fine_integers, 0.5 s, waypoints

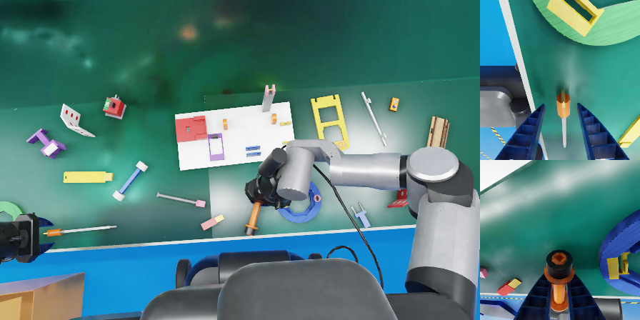R 217 -32 21, -18 25 -95, -32 -93 -19, 17. L 168 549 29, 3 -21 -98, 100 4 2, 45. Camera 184 21 1071, 15 -1 -99, -6 -100 0
21663,-3161,2058,-28622,4477,3258,1685,16781,54901,2939,20546,21382,-1970,4527

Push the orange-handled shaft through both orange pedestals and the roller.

21669,-3162,2058,-28625,4484,3261,0,17093,54560,1472,20541,21384,-1912,2393
